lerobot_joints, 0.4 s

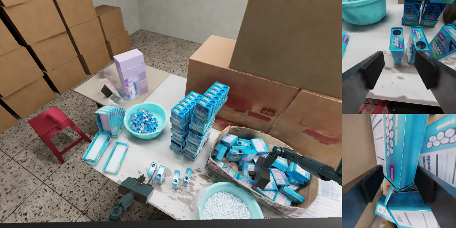R joints -53 67 23 -16 81 57 -81, 434 -489 57, -21 10 -97, 89 -39 -23, 47. L joints -76 -85 139 -67 78 25 -88, 445 136 123, 70 -30 -64, -39 -92 0, 47. Torso joints 308. Base. Camera 106 -1 1047, 67 -1 -75, -2 -100 0
{"right_j1.pos": -52.6, "right_j2.pos": 67.2, "right_j3.pos": 23.0, "right_j4.pos": -15.8, "right_j5.pos": 81.1, "right_j6.pos": 57.2, "right_j7.pos": -80.9, "right_grip.pos": 59, "left_j1.pos": -76.2, "left_j2.pos": -85.3, "left_j3.pos": 139.1, "left_j4.pos": -67.1, "left_j5.pos": 78.0, "left_j6.pos": 24.9, "left_j7.pos": -88.2, "left_grip.pos": 59, "t1.pos": 308.0, "forward.pos": 0.0, "left.pos": 0.0, "turn_left.pos": 0.0}

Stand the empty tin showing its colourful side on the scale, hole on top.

{"right_j1.pos": -53.0, "right_j2.pos": 64.9, "right_j3.pos": 21.4, "right_j4.pos": -20.3, "right_j5.pos": 81.3, "right_j6.pos": 57.5, "right_j7.pos": -77.9, "right_grip.pos": 53, "left_j1.pos": -76.2, "left_j2.pos": -85.3, "left_j3.pos": 139.1, "left_j4.pos": -67.1, "left_j5.pos": 78.0, "left_j6.pos": 25.0, "left_j7.pos": -88.2, "left_grip.pos": 57, "t1.pos": 308.0, "forward.pos": 0.0, "left.pos": 0.0, "turn_left.pos": 0.0}
